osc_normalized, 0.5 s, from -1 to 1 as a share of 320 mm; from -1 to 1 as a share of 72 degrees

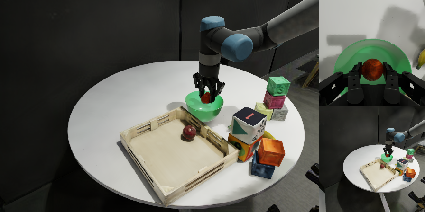R 695 -31 92, 1 -4 -100, -99 -13 0, 38. Camera 208 521 555, 69 -45 -57, -57 -82 -5

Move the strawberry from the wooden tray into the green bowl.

[0.000, -0.004, -0.073, 0.000, 0.000, 0.000, 1.00]
